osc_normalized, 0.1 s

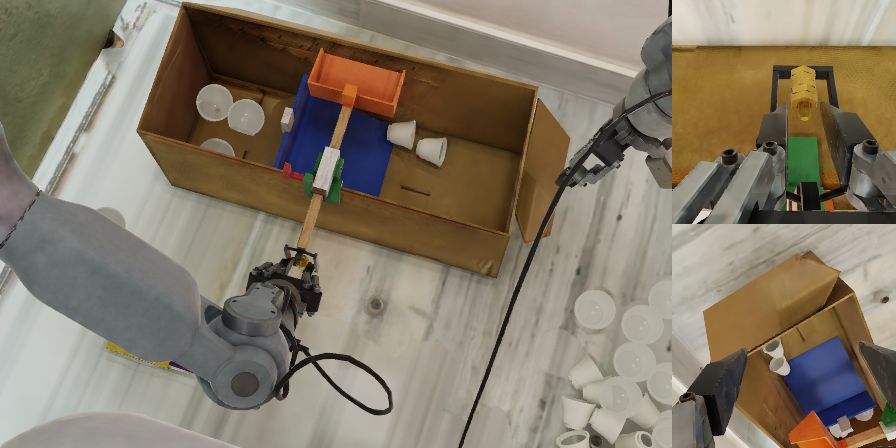R 538 -185 330, -2 19 -98, -91 41 10, 75. L 352 111 182, 57 1 -82, -2 100 0, 22. Camera 110 -14 1211, 29 9 -95, 30 -95 0

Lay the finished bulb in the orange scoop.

[0.000, 0.000, 0.000, 0.000, 0.000, 0.000, -0.49, 0.000, 0.000, 0.000, 0.000, 0.000, 0.000, 0.59]
